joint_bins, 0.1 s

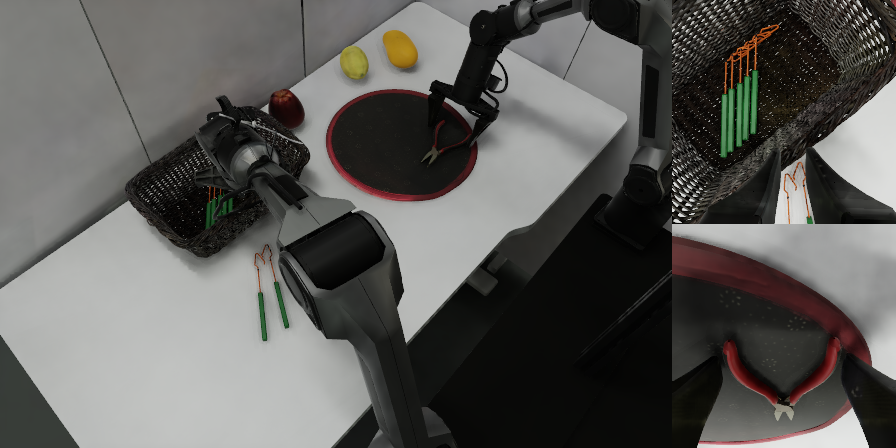R joints -3 118 -70 23 53 66, 354 -261 20, -5 34 -94, -99 -12 1, 87. L joints -11 115 -95 -9 56 35, 460 169 131, 26 -24 -94, -63 -78 2, 17. Camera -14 451 839, 38 -39 -84, -71 -71 1

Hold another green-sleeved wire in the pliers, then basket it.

128 128 128 128 128 128 225 128 118 142 129 124 124 40
